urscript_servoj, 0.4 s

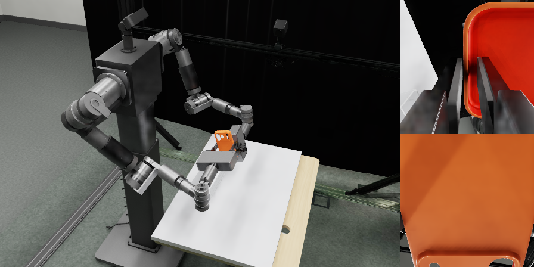R joints 130 -104 -52 -65 58 116 76, 485 -95 259, 1 100 0, -96 1 -27, 75. L joints -114 -99 119 -71 -89 60 8, 507 -77 184, -1 -100 0, -28 0 96, 9. Camera 870 -1474 1298, -28 78 -56, 94 34 0
servoj([2.2627, -1.8157, -0.9023, -1.1313, 1.0102, 2.0190, 1.3316]) # right
rq_move(17) # right
servoj([-1.9921, -1.7352, 2.0712, -1.2473, -1.5602, 1.0508, 0.1333]) # left
rq_move(226) # left

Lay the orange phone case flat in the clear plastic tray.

servoj([2.2630, -1.8122, -0.9056, -1.1318, 1.0074, 2.0203, 1.3376]) # right
rq_move(29) # right
servoj([-1.9945, -1.7294, 2.0781, -1.2461, -1.5619, 1.0448, 0.1320]) # left
rq_move(255) # left
